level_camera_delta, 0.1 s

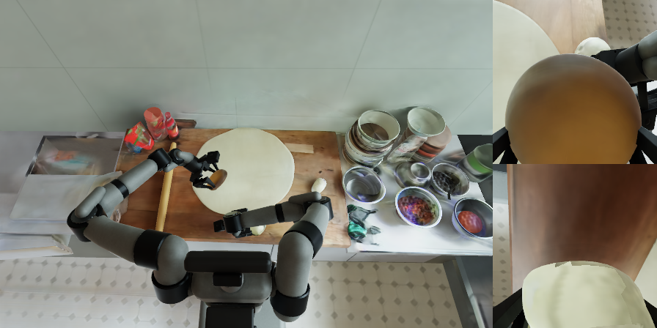R -23 1194 397, 15 98 14, -16 -11 98, 63. L -130 996 514, 69 69 -23, -11 -21 -97, 74. Camera 1236, -1 86 51, 100 1 0

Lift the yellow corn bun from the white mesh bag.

R493502501501498503527 L540495496501508490497
